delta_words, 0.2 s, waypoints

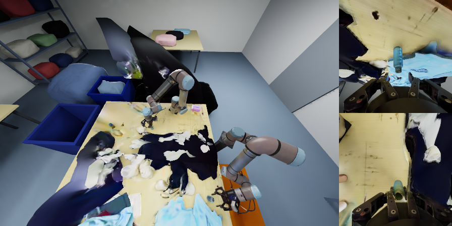R -219 1044 544, 0 100 0, -4 0 -100, 35. L 362 1034 -128, -83 52 -22, 26 0 -97, 66. Camera 1152, 0 82 57, 100 0 0

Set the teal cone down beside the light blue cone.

R left 1 up 15 near 1 tipaway 0 close 35 L right 0 open 1
